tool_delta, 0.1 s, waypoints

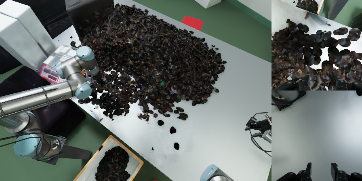R 622 779 142, 0 100 0, -69 0 73, 42. L -247 839 467, 0 100 -1, -96 0 28, 46. Camera 1018, 0 89 45, 100 0 0

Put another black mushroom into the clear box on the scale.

R500500500500500500499 L525388513500500499499
